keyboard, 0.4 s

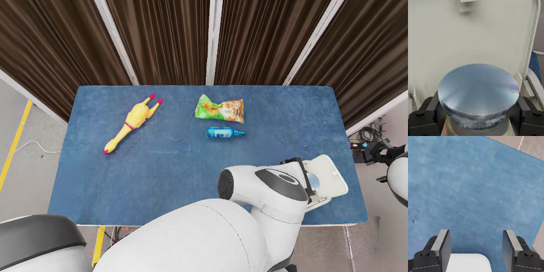R 495 602 143, 8 100 3, 36 0 -93, 40. L 315 657 116, 82 57 11, 16 -3 -99, 46. Camera 854, 1 93 38, 100 -1 0

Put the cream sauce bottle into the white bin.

L> d1 f28 x40
